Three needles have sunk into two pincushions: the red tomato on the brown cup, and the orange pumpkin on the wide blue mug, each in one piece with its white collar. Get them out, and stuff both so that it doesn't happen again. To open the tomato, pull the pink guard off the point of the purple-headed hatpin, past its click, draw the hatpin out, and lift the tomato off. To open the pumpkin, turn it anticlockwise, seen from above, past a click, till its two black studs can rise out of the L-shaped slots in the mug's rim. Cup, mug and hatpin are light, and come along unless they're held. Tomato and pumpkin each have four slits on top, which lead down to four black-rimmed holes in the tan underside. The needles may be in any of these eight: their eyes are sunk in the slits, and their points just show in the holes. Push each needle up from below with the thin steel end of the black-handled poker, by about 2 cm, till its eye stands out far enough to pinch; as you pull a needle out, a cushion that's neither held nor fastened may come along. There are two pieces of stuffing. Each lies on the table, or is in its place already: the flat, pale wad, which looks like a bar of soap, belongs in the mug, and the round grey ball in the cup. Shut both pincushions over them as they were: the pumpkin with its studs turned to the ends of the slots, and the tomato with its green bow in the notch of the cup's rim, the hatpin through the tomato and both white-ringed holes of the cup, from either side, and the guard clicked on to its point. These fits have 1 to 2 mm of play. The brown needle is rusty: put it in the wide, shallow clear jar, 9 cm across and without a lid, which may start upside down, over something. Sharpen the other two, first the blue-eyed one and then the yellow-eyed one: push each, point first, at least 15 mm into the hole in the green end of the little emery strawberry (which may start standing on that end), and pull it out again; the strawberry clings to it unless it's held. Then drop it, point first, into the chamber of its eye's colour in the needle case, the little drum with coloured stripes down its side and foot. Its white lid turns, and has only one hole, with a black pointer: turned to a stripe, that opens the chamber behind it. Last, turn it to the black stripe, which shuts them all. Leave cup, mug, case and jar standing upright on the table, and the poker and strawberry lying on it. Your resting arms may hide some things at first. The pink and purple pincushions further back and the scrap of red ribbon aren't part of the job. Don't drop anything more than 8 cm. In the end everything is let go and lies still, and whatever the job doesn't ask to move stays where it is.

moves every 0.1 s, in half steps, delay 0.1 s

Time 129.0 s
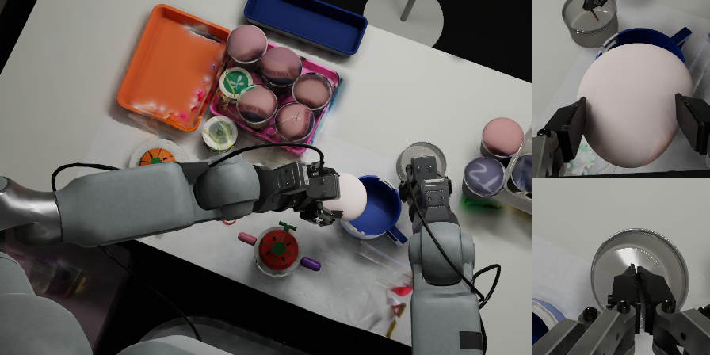C578 R576816323512578562598480507006e564735186 L536802304563577510513503401063e405711275

R499508504e521496506 L511512494
R501506504 L511508496501502502490
R501506504 L509510495501504502490e513494519
R501506504 L509508495e511492522
R501506504 L508508497501502502490
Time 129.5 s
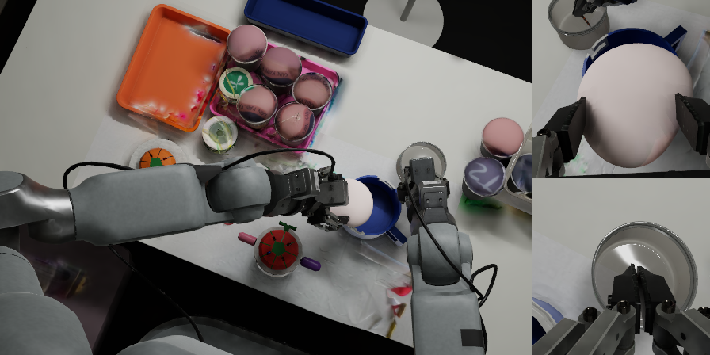C578 R576819323512578562598480507006e566734187 L539805302562578509510503401063e409713276

R499502504e520496504 L508506497
R499498504e520496504 L504502501
R502496506
R499496504
R501496504
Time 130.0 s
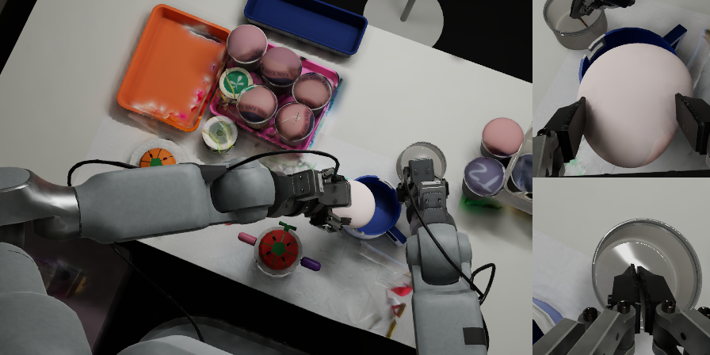C578 R576820323511578562598480507006e568734188 L540806302561579508510503401063e410712278

R501496504
R501496504
R501496504
R501496504
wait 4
R500500500500500500515
R500500500500500500515
R500500500500500500512
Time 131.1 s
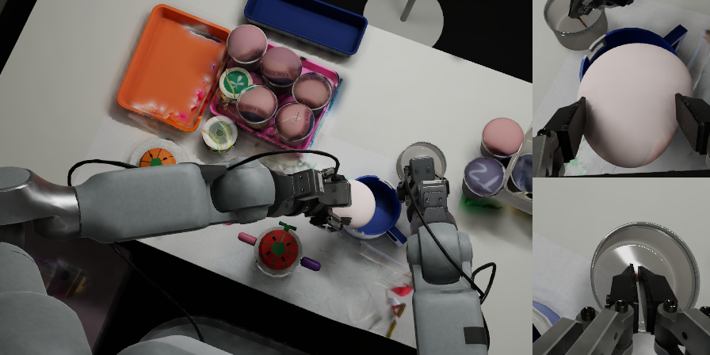C578 R576819323511577562598480507012e568734188 L540806302561579508510503401063e410712278

hold
hold
hold
hold
hold
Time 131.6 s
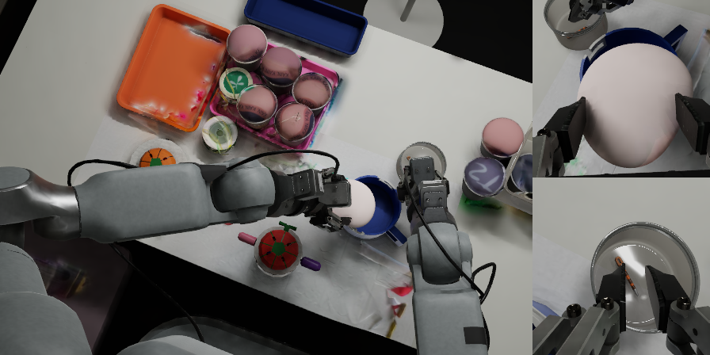C578 R576819323511577562598480507019e568734188 L540806302561579508510503401063e410712278

hold
R497480486500496500500
R494460470501492502500
R494460449504482507523 L521506499500500506490
R496470436506472513523 L544514500500500513490
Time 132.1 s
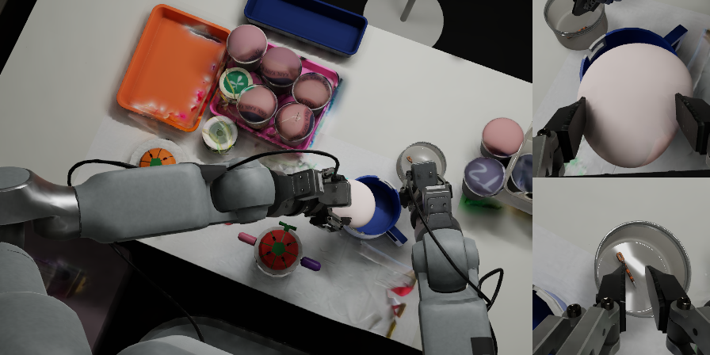C578 R575814320507577564598481512023e572732183 L540806302560579509510503401063e412713278

R506486449503480508516 L544506500498502507490e551508525
R504490450503480508500 L537510503498500507490e547502527
R492488439504472513500 L535522510502500512490
R509498444502480506500 L537514498501502508490
R506498448502480506500 L515520501
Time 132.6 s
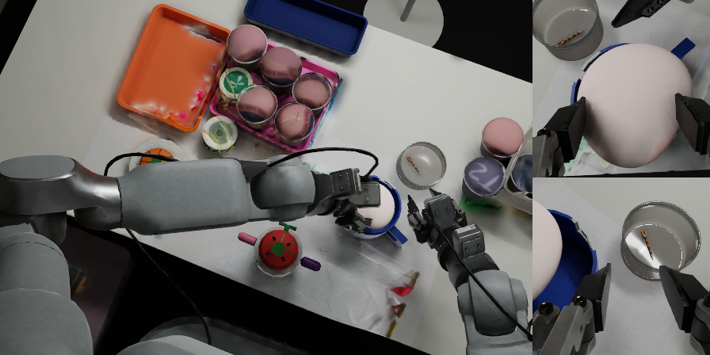C578 R574810305485574566594490533042e586723170 L551809302553584507509503400063e424715283

R491496435504470511500 L501530504
R507504445503480508500 L502526499e513492515
R507506451500484506500 L501524496e512490517
R498502448501478510500 L499524503
R506506448503480508500 L498524501
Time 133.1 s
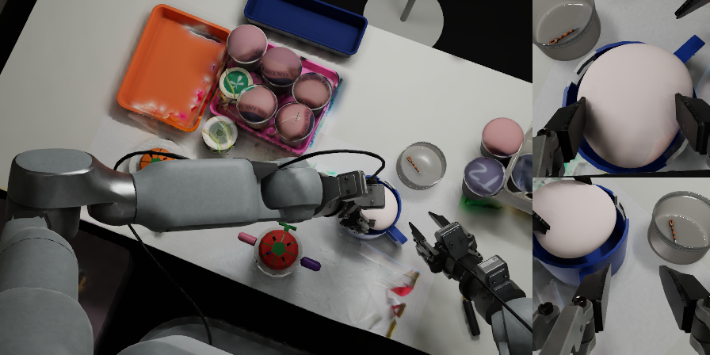C578 R573809294468570564587495549042e594716164 L552814302553585507509503400063e428715285

R505510465501488504500 L500516500
R497510472499490504500 L501514496
R494508475499488504500 L501514496e508494512
R499510477501490504500 L500514494e509490514
R498510482501492502500 L501510502
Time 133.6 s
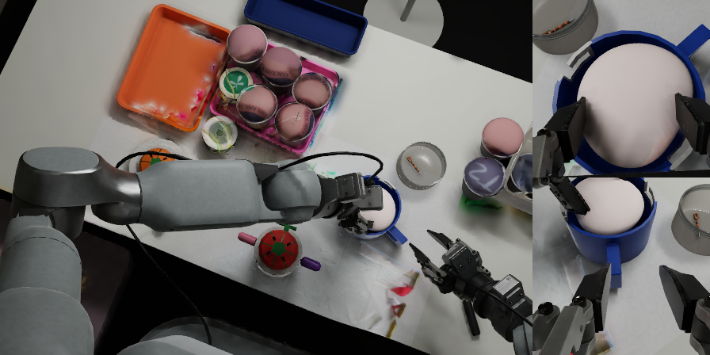C578 R572810285455567560579498561042e598713163 L552819302553585507509503400063e429715286

R498510482499494503500 L503508501
R497506486501492502500 L502508499
R499506485501492502500 L501508497
R497508484499494503500 L501508497e508492510
R498506488 L501506496e507490515
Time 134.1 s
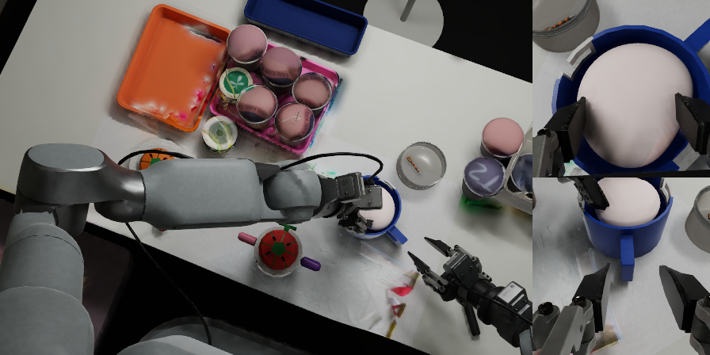C578 R571811281449565557574500567042e599712164 L552821302552585508509503400063e431714287

R501504496
hold
hold
hold
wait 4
L500500500500500500518
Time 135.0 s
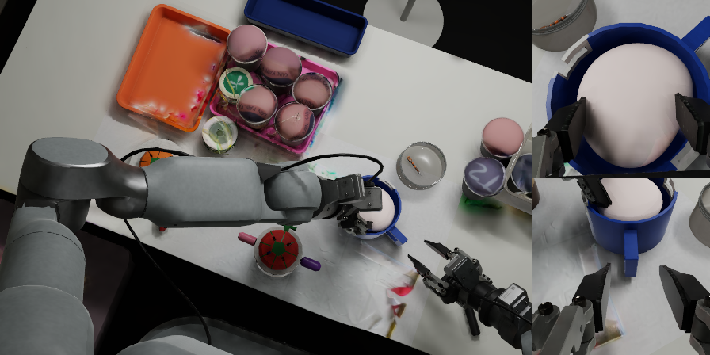C578 R571812280449565556574500567042e599712165 L552821302552585507509503400063e432713289

L500500500500500500518
L500500500500500500516
L500502500500500500505
hold
hold
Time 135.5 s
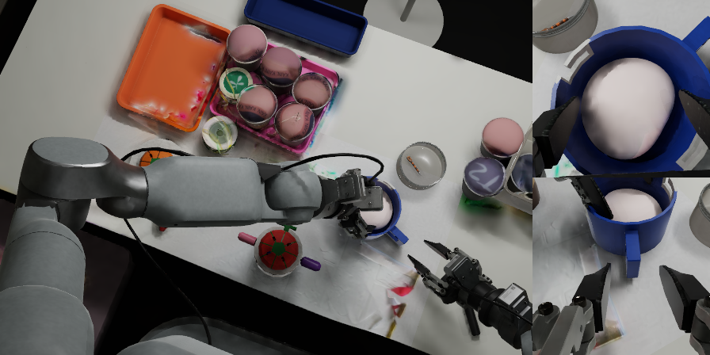C578 R571812280449565556574500567042e599712165 L552821302553585508509504400080e431713289

L497502499
L497502499
L497502499
L497502499
L497502499
L497502499
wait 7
L493480498500500500492
L487458498500500500492
L489434504501498489494
L492422509502498480500
L455428511504494480500
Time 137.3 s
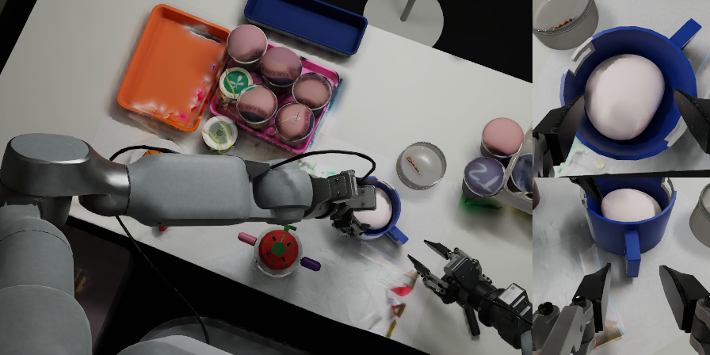C578 R571812280449565556574500567042e599712165 L548814302554584507509503400073e424710289

L427430509504490480500
L422450507503490484523e405456479
L437464506502490487523
L441472505502492487516
L464484506501496491500
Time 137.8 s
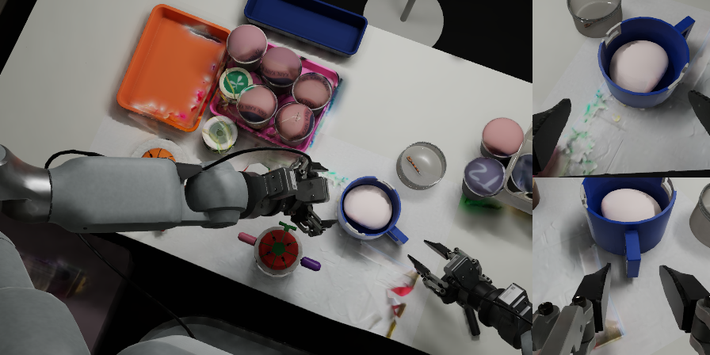C578 R571812280449565556574500567042e599712165 L532803304563576514517503402092e403702285

L463486510502496493500
L453480511503494491500
L430488513502492493500
L434488511501492491500
L435488513501490491500e455472466
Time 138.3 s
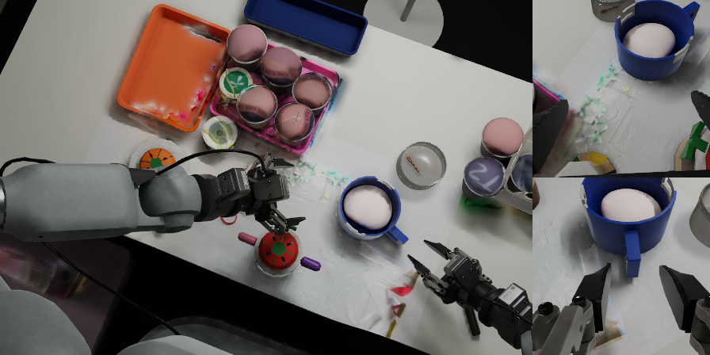C578 R571812280449565556574500567042e599712165 L517801305567572518523503403095e392694280

L432492512502490493500e457472466
L434492511503492495500
L435494513501492497500
L435494515501492496500
L435496513501492497500
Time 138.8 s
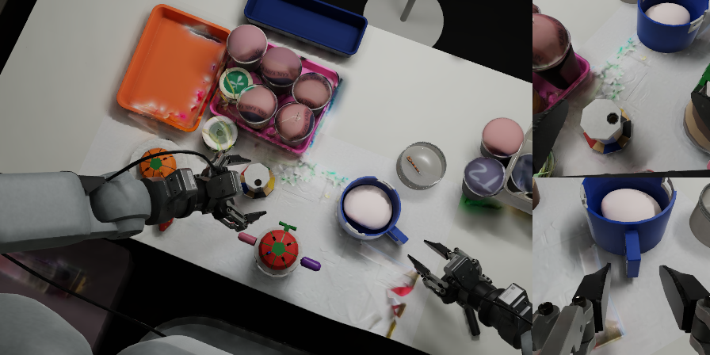C578 R571812280449565556574500567042e599712165 L497800308568569524531502405095e381685273

L429502515500492500500
L434500516500490500500
L430502517501490502500
L431504514501492502500
L431506514499492503500e483478480
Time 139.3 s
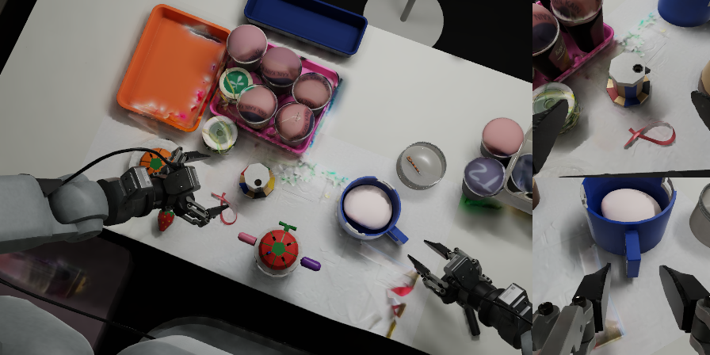C578 R571812280449565556574500567042e599712165 L478801311566570528538502408095e376678270

L461502509e489490485
L463500515500494500500
L451502516500492500500
L429510520499492504500
L460506511
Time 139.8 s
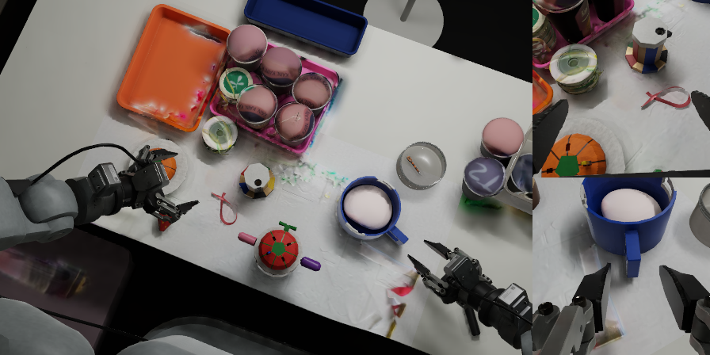C578 R571812280449565556574500567042e599712165 L466803312562572530543501410095e373674267

L462508513499494503500
L451512512497492503500
L437516514497492505500
L460510511
L472512511499496503500
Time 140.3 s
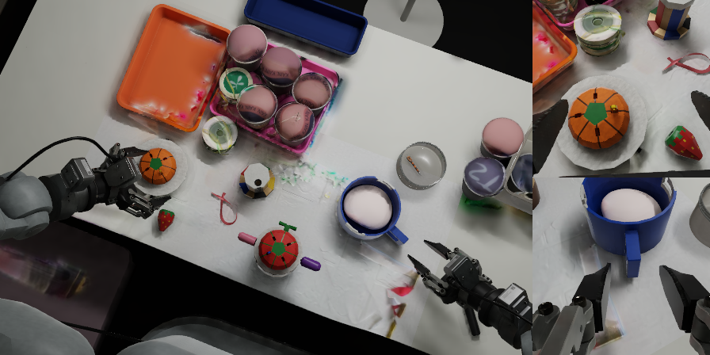C578 R571812280449565556574500567042e599712165 L450808315557576532549500413095e372671266

L477516512499496503500
L479516513499496503500
L486512509
L490510508500498500500
L492508507
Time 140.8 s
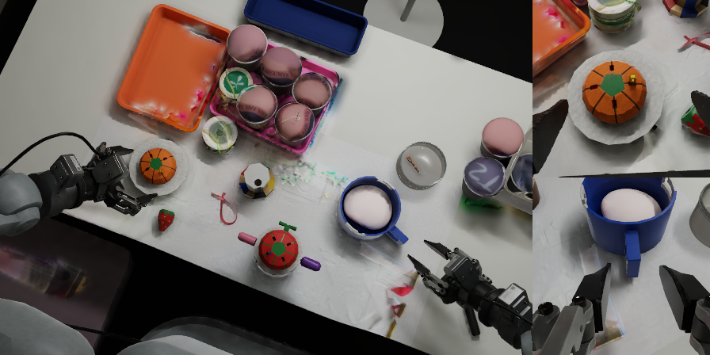C578 R571812280449565556574500567042e599712165 L443812316554578532551500414095e372672266

L496504508500498500500
L496504508
L497504509502498499500
L496504508
L500502506
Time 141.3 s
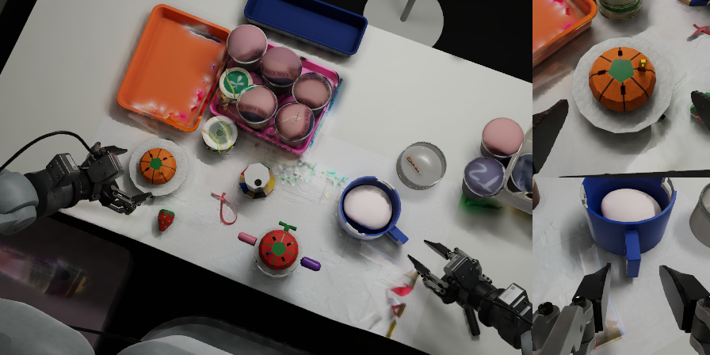C578 R571812280449565556574500567042e599712165 L440814317552579532552500415095e372673266

L504498505
L508496506
L510496505
L510496505
L508494506
L508494506
L508496504
L506496504
L506496504
L506496504
L506496504
L506496504
L505496503
L505496503
L503498503
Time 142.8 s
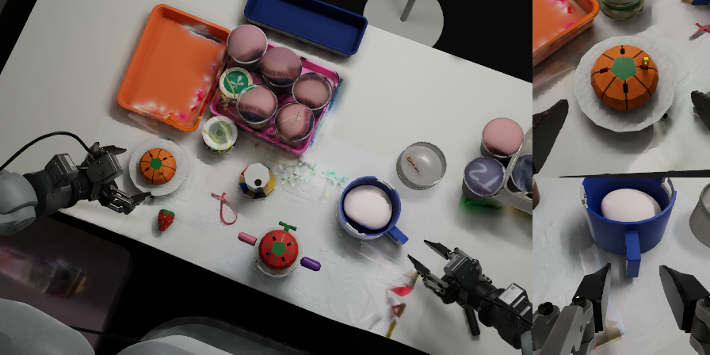C578 R571812280449565556574500567042e599712165 L440815317552579532553500415095e372673266

L501498504
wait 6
L511514507
L521528512498498501500
L520526510
L514520510
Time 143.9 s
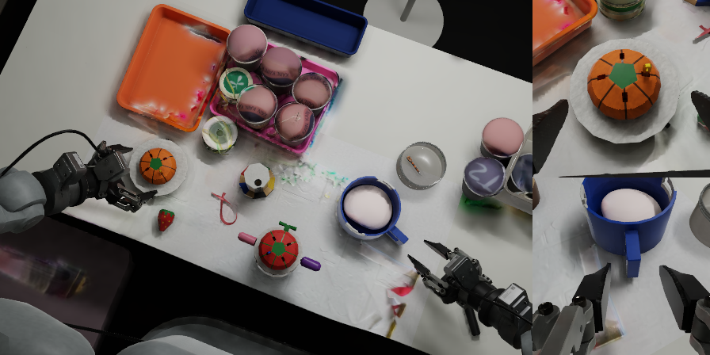C578 R571812280449565556574500567042e599712165 L443818319552579532553499415095e374677267

L509520509
L511518507
L506514506
L506512504
L506512504
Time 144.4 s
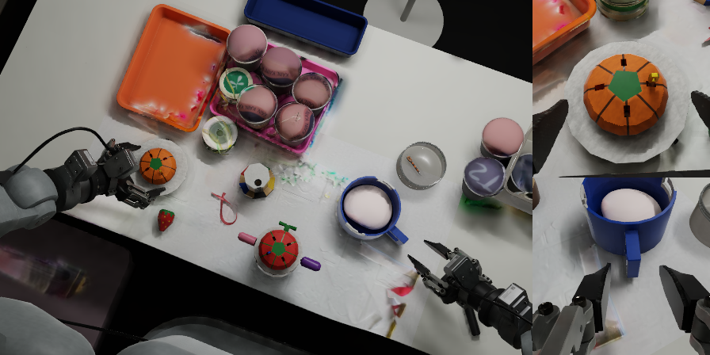C578 R571812280449565556574500567042e599712165 L446822321552579533553499416095e376682267

L508512504
L506512504
L503508503
L501504502501500502460
L500502500501502502460
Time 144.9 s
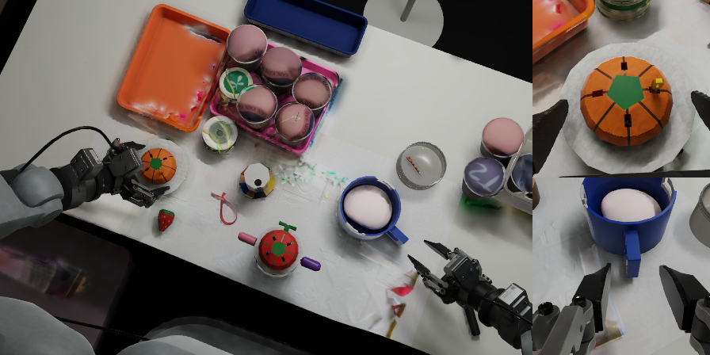C578 R571812280449565556574500567042e599712165 L447824322552579533554500416090e377684268

L502500499500502500460
L501500497500500500460
L499500498500500500460
L501500497500500500460
hold
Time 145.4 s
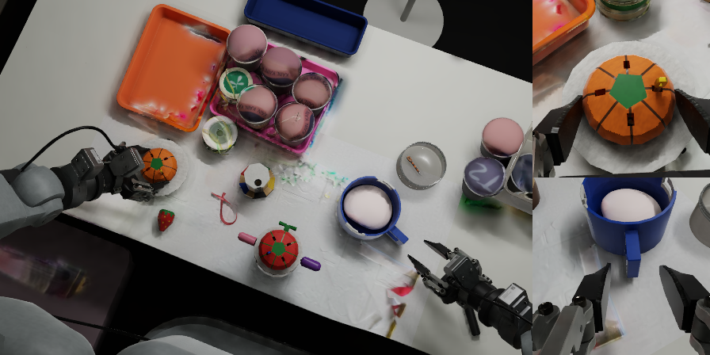C578 R571812280449565556574500567042e599712165 L447824322552579533553500415072e377683268

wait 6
L506472498
L514444497
L547420495501504497490
L577408491501506497490
L587426488501506496490
L583448489501504496490
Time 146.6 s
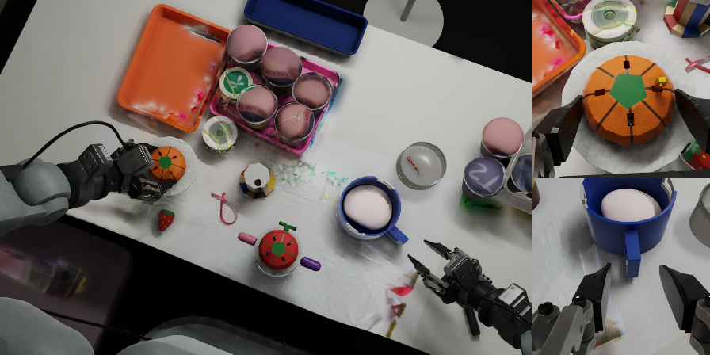C578 R571812280449565556574500567042e599712165 L453811320551580531552500415072e373675268

L572462489
L553472495
L557476494501504497490
L563478492
L581472490e509530497
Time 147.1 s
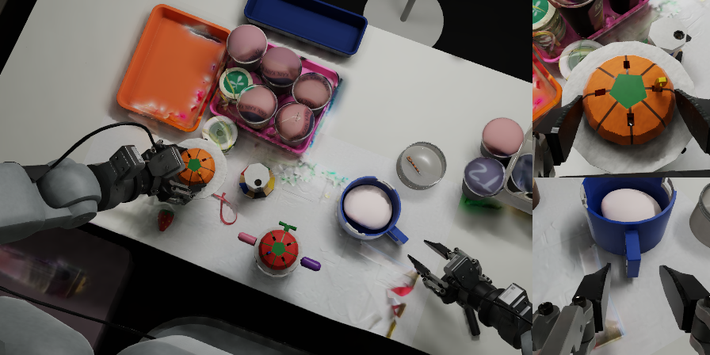C578 R571812280449565556574500567042e599712165 L470803317552580530550500413072e374675269

L557480494501504497490e507524496
L554484492
L560486491
L582478487501504496490
L557484494
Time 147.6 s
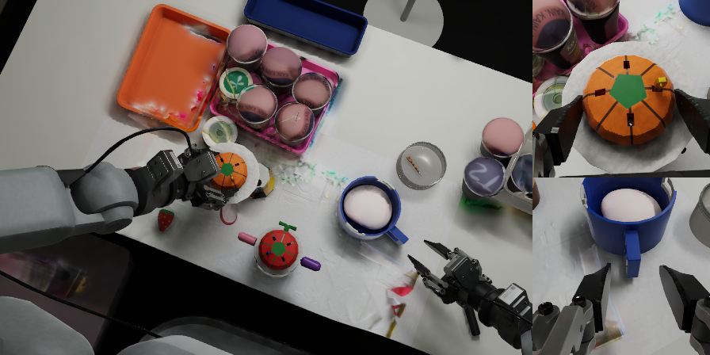C578 R571812280449565556574500567042e599712165 L485799314553579529548500412072e377682269

L554488497
L563490494500502500490
L582484487
L556486496
L555490494502502499490e523538499
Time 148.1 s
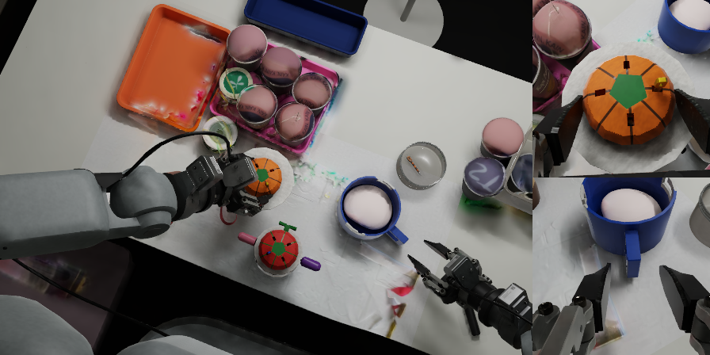C578 R571812280449565556574500567042e599712165 L499797311554579528546500411072e382689271

L563494494502504499490e532546500
L582492486
L551496494
L553496495
L561500494501502502490
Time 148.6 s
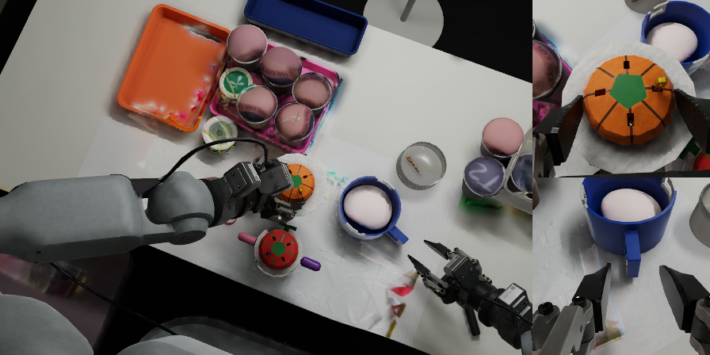C578 R571812280449565556574500567042e599712165 L514796308555579527544500410072e390700272

L580496486
L551498494
L550504492499504498490e537516522
L561510492e549522528
L577508489
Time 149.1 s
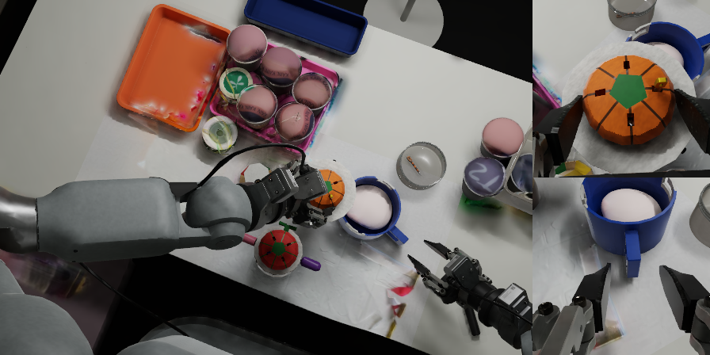C578 R571812280449565556574500567042e599712165 L529796306555579526542500409072e400707275

L550506492
L544516492500504500490
L545526496e547514520
L548524492e550512523
L537520496
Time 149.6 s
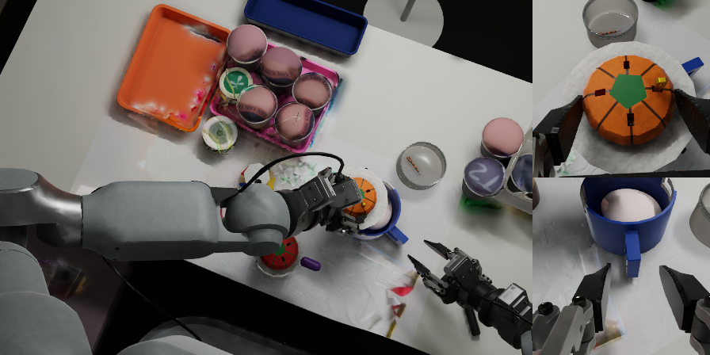C578 R571812280449565556574500567042e599712165 L543800303556579525541500409072e412713279

L530516496
L518510498
L511510503502502499490e515492520
L509512503e516490524
L511514501
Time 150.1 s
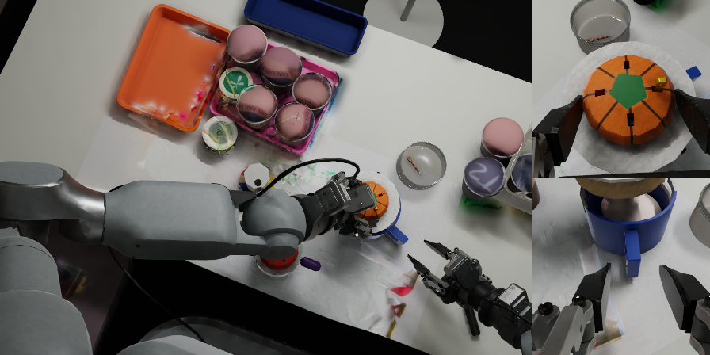C578 R571812280449565556574500567042e599712165 L548804302557579525540500408072e418715281

L510512499
L511512501
L509512501
L510512499e516494516
L506508498e511492515
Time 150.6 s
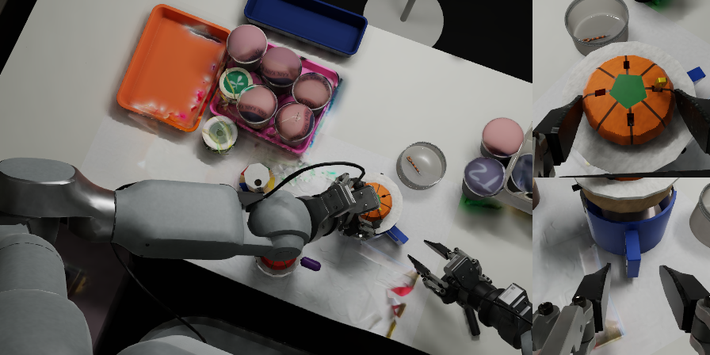C578 R571812280449565556574500567042e599712165 L550807302556579525540500408072e421715282

L503502503
hold
hold
hold
hold
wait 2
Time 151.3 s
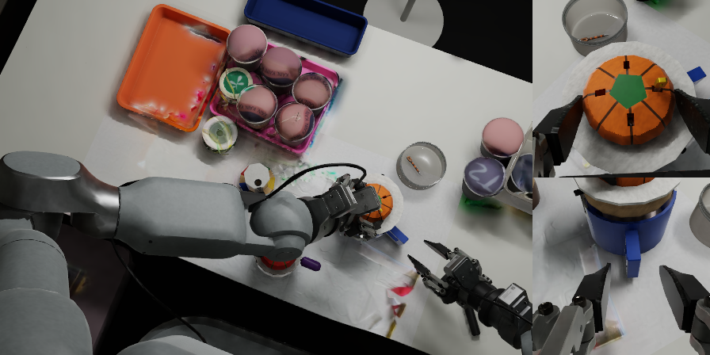C578 R571812280449565556574500567042e599712165 L551807302556579525540501408072e423714284

hold
L499500498498502501490
L499502498
L498506501
L496510501
R491514509500496500500 L500510500e508494510
R483526518500494500500 L499510498e508494512
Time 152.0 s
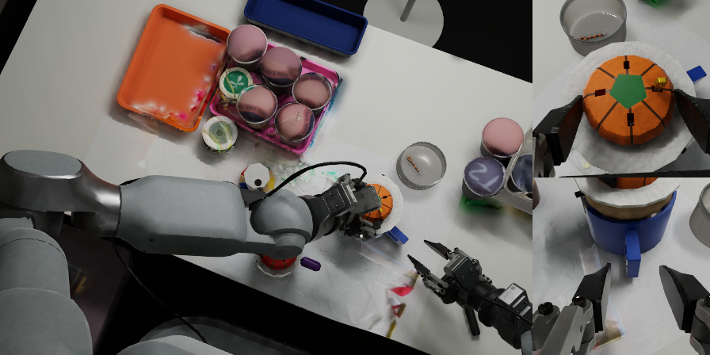C578 R571812280449565556574500567042e599712165 L551808302557579524539500408072e423714285

R485520518 L498506501
R489518512500498500500 L498508501
R491518511500496500500 L500512500
R489516510 L500512500
R493514511 L497510499
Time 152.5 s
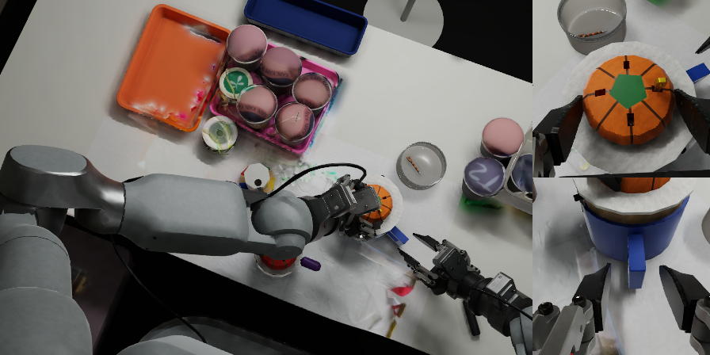C578 R567817284446565554571501570042e597717171 L551810302557579524539500408072e424713286

R492512507500498500500 L497510499
R494510506 L499512498
R497508505 L499516498
R495506504 L499518498
R497504503 L497514497
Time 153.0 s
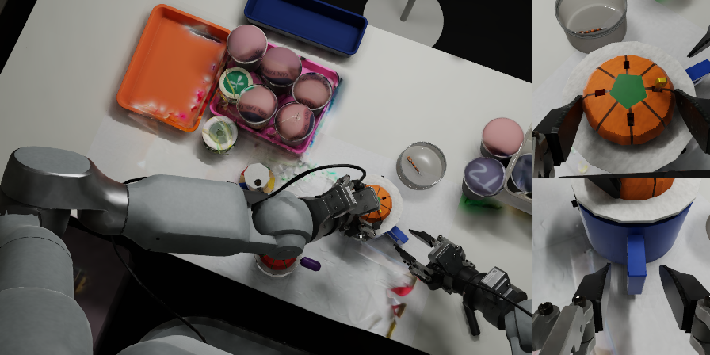C578 R566819286446564554571501571042e595718174 L551813302557579524539500408072e425714286

R499502503500500500460 L497506497
R500502500500500500460 L497504497e502496506
R500502500500500500470 L497504497
R500500500500498500487 L497506497
R499500498500498500487 L497506497
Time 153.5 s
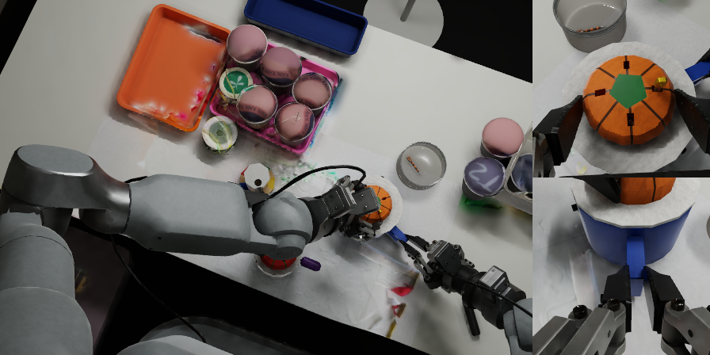C578 R566820287446564554571501571014e595719174 L552814302557579524539500408072e426714286

R497500499500500500487 L495506497
L495504497
L495504497
L495504497
L495506497
L495504497
L495504497
L495504497
L495504497
L495504497
L497504499
L497504499
L497504499
L497504499
L497504499
L497504499
L497504499501514502490
L497504499501528502490
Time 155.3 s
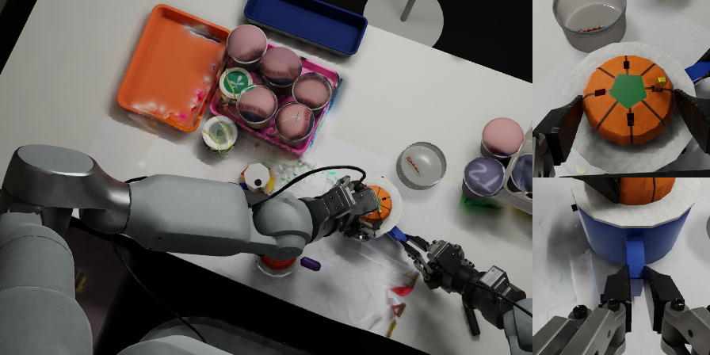C578 R566820287446564554571501571014e595719174 L552814302557579523537500407072e426713287

L497504499501532502490
L497504499500532500490
L497504497500532500490
L496504499501532502490
L496504499501532502490
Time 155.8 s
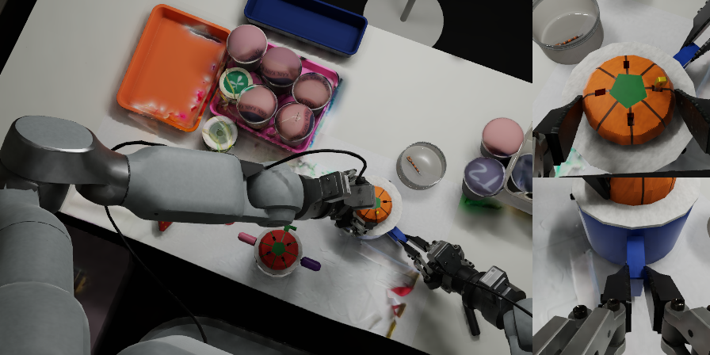C578 R566820286446564554571501571014e595719174 L552814302562579506510500401072e427706294

L498504501501532502490
L498504501501518502490
R505500503
R505500503 L499502496e495508491
R505500503 L499502496e495508491
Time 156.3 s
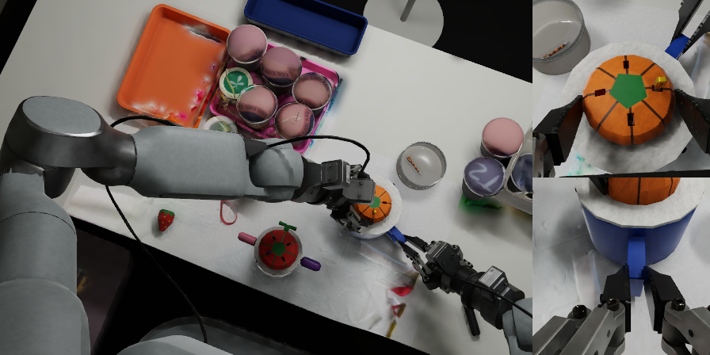C578 R565820286445564553570501571015e595719174 L551814302561579496494500400072e430702299

R505500503 L499502496
R505500503 L497502497
R505500503 L497502497
R505500503 L499502496
R504500501 L499502496
R504500501 L497502497
R504500501 L497502497
R504500501 L499502496
R504500501 L499502496
R504500501 L497502497
L497502497
R503500501502500499522 L499502496500500500522
R503500501502500499522 L499502496500500500522
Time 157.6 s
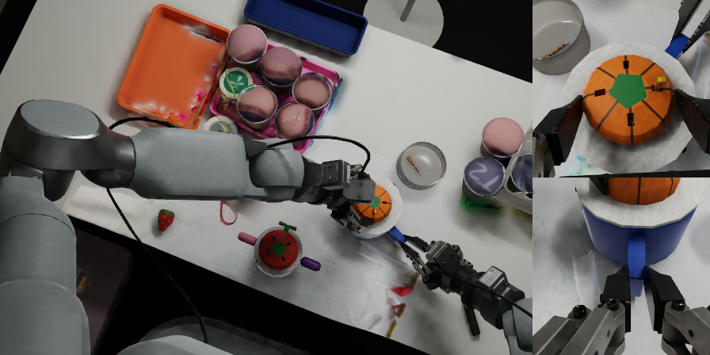C578 R565820286445564554570501571016e595719174 L551814302561579497494500400073e429703298

R502500499500500500518 L499502496500500500519
R495500497498498501506 L503496503501500497506
R495500497 L503496503
R496500499 L503496503
R495502497 L503496503
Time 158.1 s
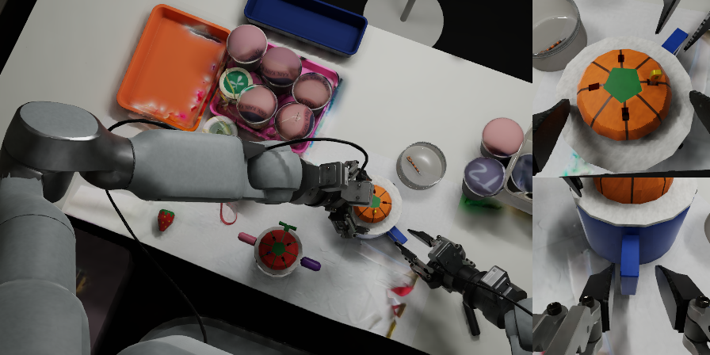C578 R566820287446564554571500571036e595719174 L551815301561579496494500400093e428703297

R492502496 L505496503
R497476491 L487474504
R499450484499496498500 L470452506
R482438497499490496500 L457452510
R456436513499484496500 L456462508
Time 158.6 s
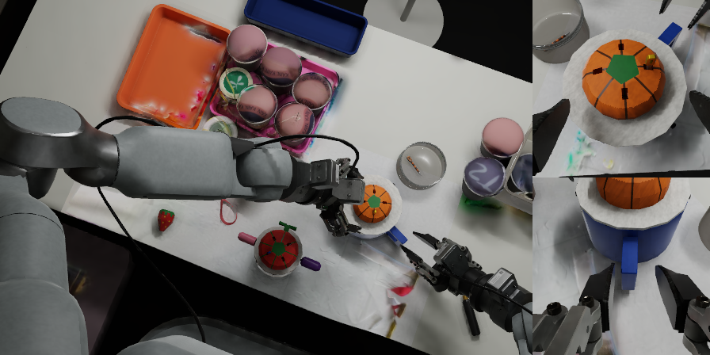C578 R568814285446566553570500571036e598716172 L545810302561579497494500400093e423700298

R445436518498482494500 L452472508
R439450520496484495535 L450478508501500497475
R429460526499484496535 L448484509501498496475
R423466530499484496524 L446488508500496494482e443488475
R449478517499490498507 L468492500e463498478
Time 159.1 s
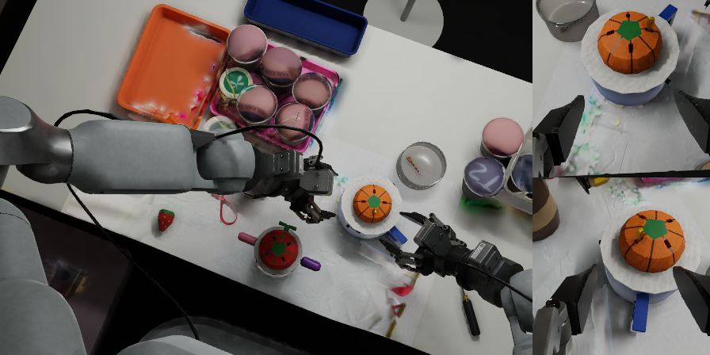C578 R556803290444570544561499579066e601715174 L531805305562578498496501400070e410694296

R449482519499490498500 L469494502500496494500
R439490520494486496500 L462490506501496489500
R420478531497484497500 L439500512501494491500
R451486518499490498500 L466498505500496494500
R451490516499490498500 L467500503500496494500
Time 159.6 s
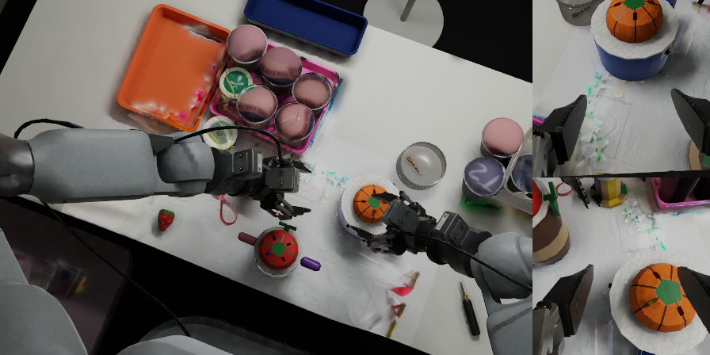C578 R543799297443573537553498585070e599718183 L520805306567574501500501400069e400691291

R439496520496488495500 L458498506501494489500
R419490529496484495500 L439504512501492491500
R451492516497490497500 L463504508501496496500
R453496518497490499500 L465504508500496494500e478500478
R441504520496488495500 L459502509501494489500e473500471
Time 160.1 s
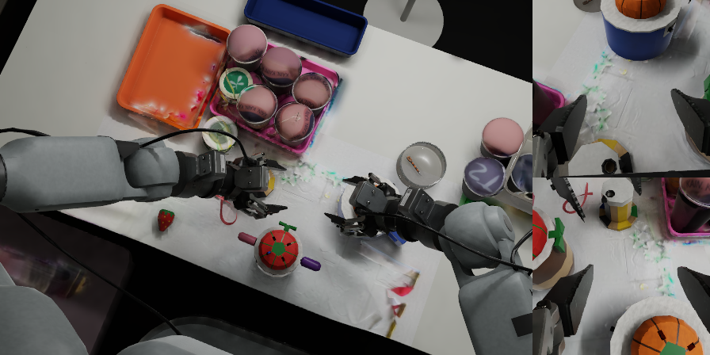C578 R531798302443577531546498589070e596721193 L510805307572569504505501400069e393689286

R421500528496484495500 L437514513501492489500
R452500514497490499500 L463508508502496493500
R457506516499492496500e474512536 L458516512500494494500
R447516518496488495500 L452516514502492487500
R427508522497486497500 L433530514501490491500
